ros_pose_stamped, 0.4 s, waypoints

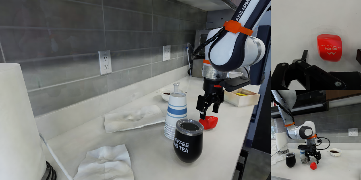R 373 -69 57, 1 -2 -100, 7 100 -2, 88. Camera 86 534 373, 76 -58 -31, -61 -79 -2
pose: {position: {x: 0.3726, y: -0.0689, z: 0.0573}, orientation: {x: 0.033, y: 0.999, z: -0.008, w: 0.003}}
gripper: {position: 0.0882}

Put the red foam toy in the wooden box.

pose: {position: {x: 0.3725, y: -0.0676, z: 0.0325}, orientation: {x: 0.034, y: 0.999, z: -0.001, w: 0.001}}
gripper: {position: 0.0886}
